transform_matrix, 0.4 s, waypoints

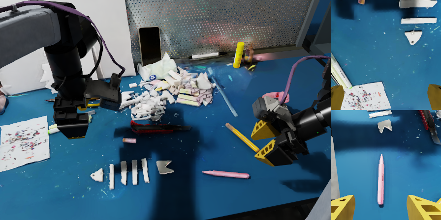R 266 -257 120, 11 72 -69, 99 -17 -2, 50. L 350 136 142, -1 1 -100, -100 -8 1, 83. Camera -90 -30 579, 72 -5 -69, -7 -100 0
right matrix: 0.134 0.985 0.107 0.266 0.673 -0.169 0.720 -0.257 0.727 -0.025 -0.686 0.120; gripper: 0.050
left matrix: 0.077 -0.997 -0.013 0.350 -0.997 -0.077 0.013 0.136 -0.014 0.012 -1.000 0.142; gripper: 0.083

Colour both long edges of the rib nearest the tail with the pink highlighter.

right matrix: 0.130 0.985 0.116 0.265 0.679 -0.174 0.714 -0.258 0.723 -0.013 -0.691 0.121
left matrix: 0.078 -0.997 -0.014 0.350 -0.997 -0.078 0.009 0.135 -0.010 0.013 -1.000 0.142; gripper: 0.084
